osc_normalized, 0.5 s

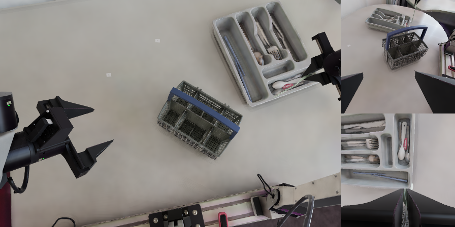R 325 -422 211, 14 15 -98, -97 -17 -16, 4. L 273 125 293, 28 -65 -70, -92 -40 1, 87. Camera 151 -11 761, 25 -5 -97, -19 -98 0

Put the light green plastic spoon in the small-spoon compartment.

[0.196, -0.276, -0.172, 0.102, 0.036, -0.173, 1.00, 0.000, 0.000, 0.000, 0.000, 0.000, 0.000, -1.00]
